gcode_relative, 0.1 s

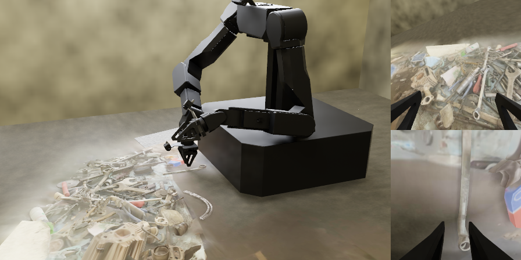R 302 -57 50, 0 1 -100, 0 -100 -1, 33. L 440 240 290, 93 2 -36, -10 -95 -31, 99. Camera 891 1694 876, -32 -88 -34, -94 34 0

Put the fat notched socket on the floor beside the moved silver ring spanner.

T1 G91 G1 X12.6 Y4.3 Z1.7 A1.2 B-2.4 C-1.2 S39.7
